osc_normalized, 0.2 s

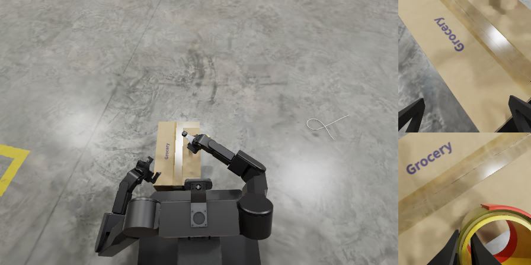R 456 41 270, 23 39 -89, 84 -54 -2, 13. L 318 261 264, 52 -39 -77, -59 -81 1, 99. Camera -89 4 1489, 46 -1 -89, -2 -100 0

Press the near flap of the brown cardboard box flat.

[-0.039, 0.165, -0.012, -0.001, -0.006, 0.054, 1.00, 0.000, 0.056, 0.013, 0.000, 0.000, 0.000, -0.98]
